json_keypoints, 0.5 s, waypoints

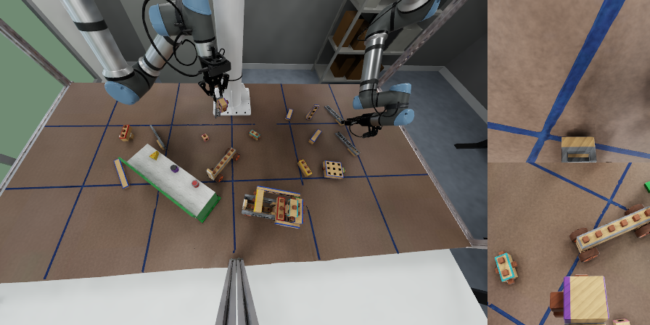R 296 -60 306, 20 11 -97, 50 -87 1, 31. L 226 767 45, -59 -23 -78, 35 -94 1, 46. Camera 857 1 809, -41 7 -91, 6 100 5
{"right": {"points": [271.5, -73.0, 422.9, 283.0, -37.8, 305.9, 308.5, -82.5, 306.3]}, "left": {"points": [296.5, 794.2, 138.1, 237.5, 736.0, 45.3, 214.3, 797.8, 44.8]}}

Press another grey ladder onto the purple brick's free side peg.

{"right": {"points": [271.5, -73.1, 422.9, 290.8, -51.5, 306.1, 300.8, -68.9, 306.2]}, "left": {"points": [283.8, 790.2, 122.9, 224.7, 731.9, 30.0, 201.4, 794.3, 29.7]}}
